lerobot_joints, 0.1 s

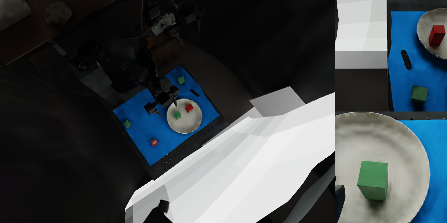R joints 30 127 105 -25 21 20, 537 -6 113, 74 2 -68, 4 -100 0, 86. L joints -1 69 74 -44 1 0, 352 244 281, 78 -2 -63, -2 -100 1, 86. Camera 681 -114 1046, -15 10 -98, 58 82 0
{"right_j1.pos": 30.4, "right_j2.pos": 127.0, "right_j3.pos": 105.3, "right_j4.pos": -24.7, "right_j5.pos": 20.7, "right_j6.pos": 19.8, "right_grip.pos": 100, "left_j1.pos": -0.8, "left_j2.pos": 69.4, "left_j3.pos": 74.4, "left_j4.pos": -43.9, "left_j5.pos": 0.5, "left_j6.pos": -0.5, "left_grip.pos": 100}

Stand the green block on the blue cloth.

{"right_j1.pos": 33.3, "right_j2.pos": 132.9, "right_j3.pos": 109.1, "right_j4.pos": -22.7, "right_j5.pos": 22.6, "right_j6.pos": 21.8, "right_grip.pos": 100, "left_j1.pos": -0.8, "left_j2.pos": 69.4, "left_j3.pos": 74.4, "left_j4.pos": -43.9, "left_j5.pos": 0.5, "left_j6.pos": -0.5, "left_grip.pos": 100}
